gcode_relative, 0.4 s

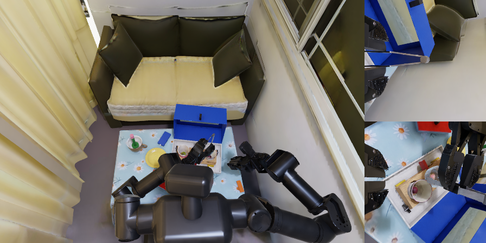R 323 -258 231, 36 49 -80, 75 -66 -6, 6. L 442 -144 247, 70 -60 -38, -67 -74 -6, 26. Camera -143 45 1392, 54 -3 -84, -5 -100 1

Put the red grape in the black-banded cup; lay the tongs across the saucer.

T1 G91 G1 X-10.5 Y-24.4 Z-36.7 A-10.1 B13.0 C-11.5 S40.0
T2 G91 G1 X7.8 Y72.0 Z1.6 A15.1 B9.6 C-15.8 S24.5
